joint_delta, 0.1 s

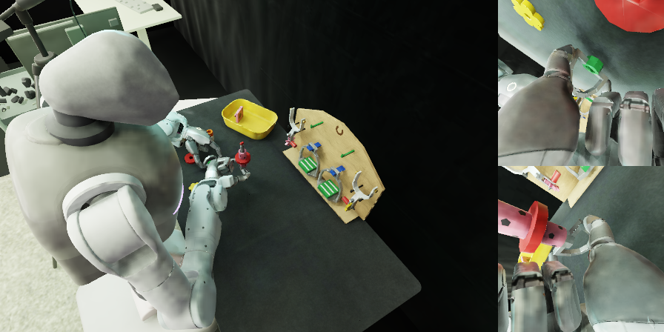R joints 20 -26 32 104 96 1 9, 407 38 99, 100 1 -7, 0 -100 -9, 65, tips -58 -60 202, -56 -139 201, -27 -79 96, -7 -82 91, 12 -87 82. L joints 53 -72 -5 106 -90 -22 -1, 328 180 25, -3 -55 -83, 100 1 -5, 64, tips -58 59 197, -59 137 198, -26 79 97, -7 82 92, 11 86 82. Camera 86 -554 926, 32 54 -78, 86 -51 0

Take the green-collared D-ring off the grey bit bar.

R500500500500500500500457t500500500i500500500 L498504499494500497503457m500500500l500500500
